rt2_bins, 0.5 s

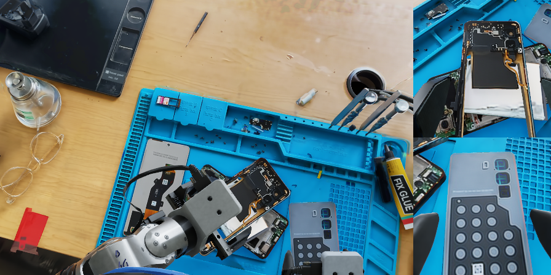R 147 -162 19, 75 15 -64, 19 -98 -1, 81. L 188 -18 53, 54 -52 -66, -70 -72 -1, 81. Camera 89 -4 721, 28 6 -96, 20 -98 0

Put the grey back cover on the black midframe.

0 129 128 127 128 128 129 64 152 198 141 116 116 158 0
